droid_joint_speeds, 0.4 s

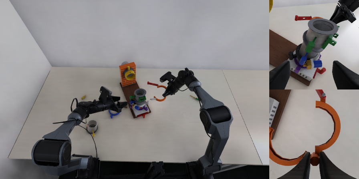R joints 7 112 -91 11 61 -34, 415 -154 131, 17 21 -96, 69 -72 -3, 12. L joints -6 79 -36 -86 45 95, 307 126 198, 49 -73 -47, -67 -66 34, 60. Camera -117 41 929, 57 2 -82, 3 -100 0

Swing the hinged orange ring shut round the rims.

[-0.03, 0.10, -0.24, 0.22, 0.10, -0.74, 1.00, 0.00, 0.00, 0.00, 0.00, 0.00, 0.00, 0.39]
